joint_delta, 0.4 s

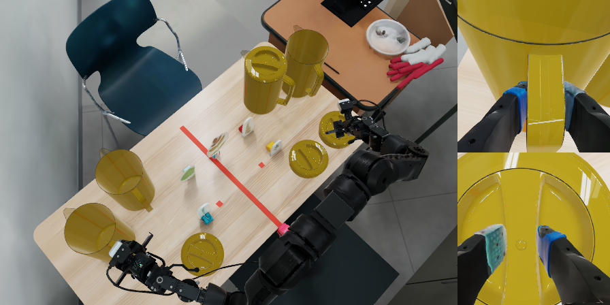R joints -31 51 7 77 66 -8 -28, 179 -427 67, 42 -22 -88, -47 -88 0, 20. L joints -1 -43 -24 79 -41 -12 34, 370 424 248, 88 18 -44, 21 -98 3, 17. Camera 24 312 1415, 26 -26 -93, -71 -71 0

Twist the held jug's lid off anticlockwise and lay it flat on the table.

R532483469448482524522480 L469510533442522493460483
